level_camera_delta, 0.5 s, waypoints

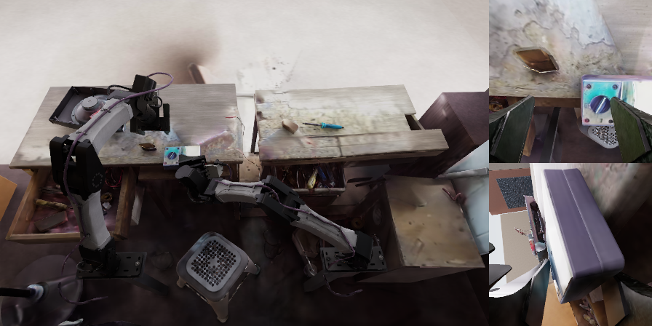R -228 887 562, -25 32 92, 13 95 -29, 54. L -330 782 634, -5 89 46, 100 2 6, 86. Camera 908, 1 85 53, 100 -1 0

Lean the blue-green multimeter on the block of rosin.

R499475501501501501483 L434462490510502498501
